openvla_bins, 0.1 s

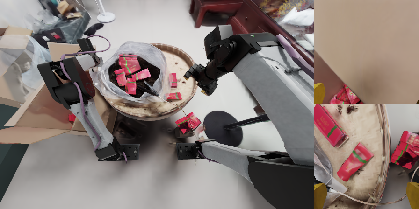R 185 -98 439, -1 10 100, 77 64 -5, 84. L -472 -296 640, -65 -26 71, 76 -29 58, 92. Camera 990, 1 -41 -91

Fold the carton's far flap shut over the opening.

128 128 128 128 128 128 228 128 128 128 128 128 128 250
